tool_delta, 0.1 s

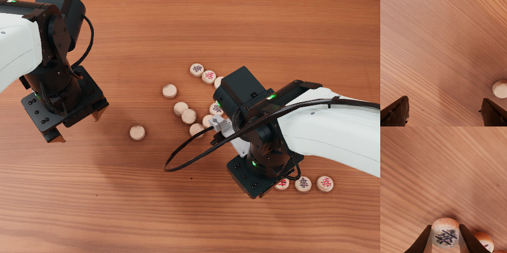R 110 686 240, 1 100 3, 79 -3 61, 23. L -186 622 311, 0 100 0, 80 0 60, 57. Camera 707, 0 90 44, 100 0 0

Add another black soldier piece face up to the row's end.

R500501504500499500477 L500500500500500500501
